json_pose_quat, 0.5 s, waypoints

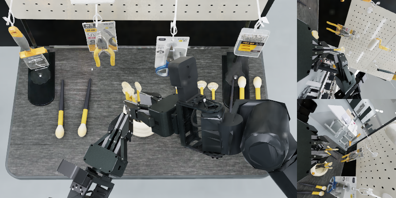R 473 32 311, 44 71 -55, 62 -68 -39, 35. L 449 61 256, 91 -38 19, -42 -85 30, 7. Camera 132 -9 1143, 39 2 -92, 5 -100 0
{"right": {"position": [0.473, 0.032, 0.311], "rotation": [0.324, -0.848, -0.232, -0.349], "gripper": 0.035}, "left": {"position": [0.449, 0.061, 0.256], "rotation": [0.268, 0.635, -0.026, 0.724], "gripper": 0.007}}

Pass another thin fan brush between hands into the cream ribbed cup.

{"right": {"position": [0.488, 0.055, 0.293], "rotation": [0.326, -0.849, -0.233, -0.346], "gripper": 0.036}, "left": {"position": [0.450, 0.060, 0.256], "rotation": [0.269, 0.635, -0.026, 0.724], "gripper": 0.000}}
